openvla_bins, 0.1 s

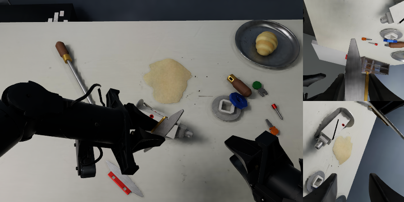R 140 85 429, -47 -36 81, -34 -77 -54, 36. L 4 58 469, 81 20 55, -25 -72 64, 28. Camera 640, 0 -49 -87

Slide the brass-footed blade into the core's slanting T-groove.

121 126 127 139 134 112 88 128 128 128 128 128 128 0
